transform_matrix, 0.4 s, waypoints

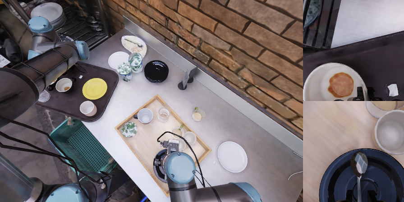R 165 -75 58, 0 0 -100, -1 -100 0, 24. L 625 550 65, 6 13 -99, -39 -91 -15, 8. Camera 165 3 766, 39 5 -92, 13 -99 0
right matrix: 1.000 -0.012 0.004 0.165 -0.012 -1.000 -0.002 -0.075 0.004 0.002 -1.000 0.058; gripper: 0.024
left matrix: 0.920 -0.386 0.061 0.625 -0.391 -0.911 0.135 0.550 0.003 -0.148 -0.989 0.065; gripper: 0.008

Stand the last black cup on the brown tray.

right matrix: 1.000 -0.013 0.002 0.165 -0.013 -1.000 -0.002 -0.075 0.002 0.002 -1.000 0.046
left matrix: 0.920 -0.386 0.066 0.624 -0.391 -0.910 0.135 0.551 0.008 -0.150 -0.989 0.060; gripper: 0.000
